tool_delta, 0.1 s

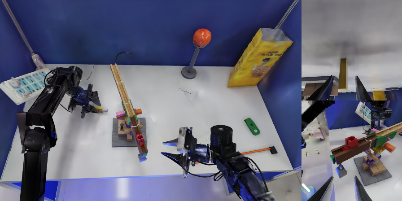R 103 650 231, -92 34 19, 20 0 98, 30. L -173 822 476, 50 86 -2, 6 -1 100, 31. Camera 853, 7 84 54, 100 -8 0

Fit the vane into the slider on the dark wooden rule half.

R500500500500500500501 L502501506500500499497
